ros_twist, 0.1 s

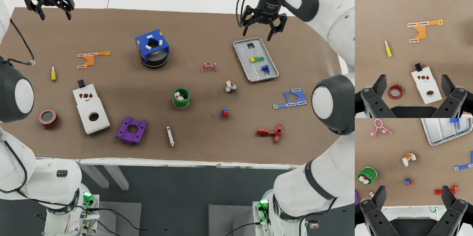R 533 -271 270, -22 12 -97, -15 -99 -8, 87. L 554 443 306, -4 1 -100, 7 -100 -1, 88. Camera -181 9 1031, 44 0 -90, 3 -100 2

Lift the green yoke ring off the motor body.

right_twist: {linear: {x: -0.018, y: 0.063, z: -0.050}, angular: {x: 0.01, y: 0.14, z: -0.05}}
right_gripper: {position: 0.087}
left_twist: {linear: {x: 0.000, y: 0.000, z: 0.000}, angular: {x: 0.00, y: 0.00, z: 0.00}}
left_gripper: {position: 0.088}
